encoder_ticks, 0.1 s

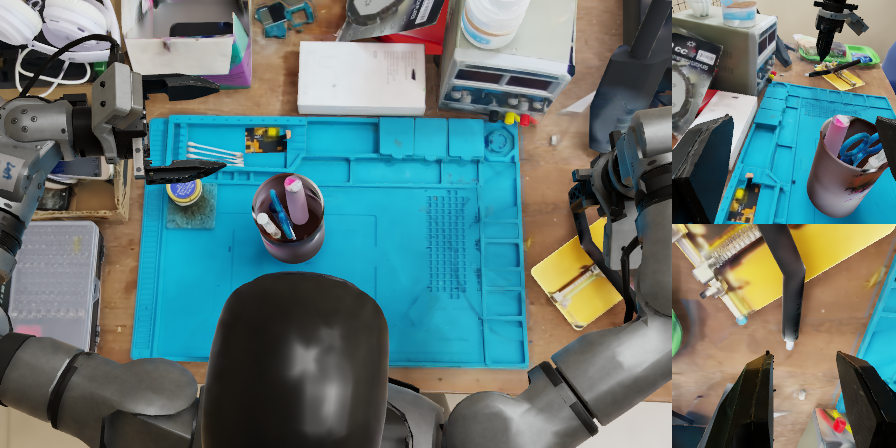R joints -101 -71 104 28 -79 -71 -16, 284 -277 69, 5 3 -100, -18 98 2, 34. L joints -57 87 -56 9 -83 -5 -68, 293 135 189, 19 -97 -16, -98 -20 7, 80. Camera 0 -13 955, 26 2 -97, 8 -100 0
898,1239,3231,2363,1146,1235,1864,34,1401,3042,1409,2149,1105,1991,1280,80

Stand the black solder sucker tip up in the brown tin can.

902,1257,3241,2395,1145,1221,1868,34,1401,3042,1409,2149,1105,1991,1280,80
